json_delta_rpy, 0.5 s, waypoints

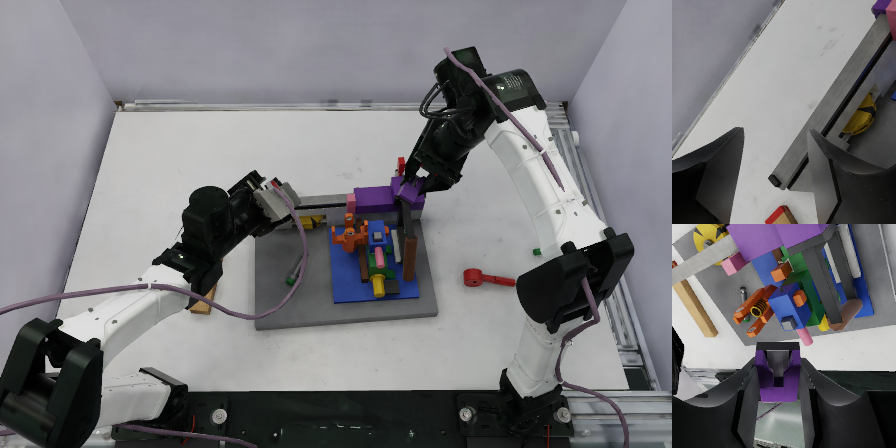R 335 -126 263, 26 29 -92, -38 -85 -37, 28. L 363 129 194, 80 -55 -23, -57 -60 -56, 49. Camera -168 9 954, 52 0 -86, -1 -100 0

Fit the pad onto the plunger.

{"right": {"position": {"x": 43.1, "y": 66.5, "z": -11.1}, "rotation": {"roll": 8.4, "pitch": -7.0, "yaw": -14.1}, "grip": 0.00}, "left": {"position": {"x": 3.8, "y": -40.7, "z": 16.3}, "rotation": {"roll": -0.4, "pitch": -11.5, "yaw": -5.8}, "grip": 0.56}}
